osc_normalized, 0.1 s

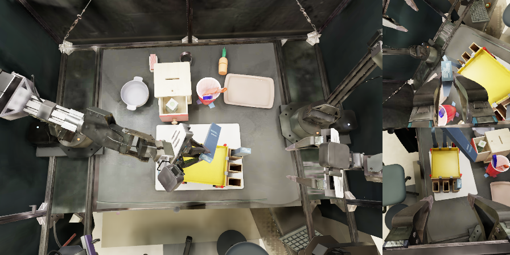R -182 -240 357, 9 70 -71, 99 -14 0, 64. L -145 -22 324, -12 -85 -51, -57 48 -67, 14. Camera -221 20 925, 25 -1 -97, -4 -100 0

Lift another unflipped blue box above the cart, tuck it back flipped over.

[0.000, 0.000, 0.000, 0.000, 0.000, 0.000, -1.00, 0.003, 0.014, 0.002, -0.042, -0.282, -0.166, 0.78]
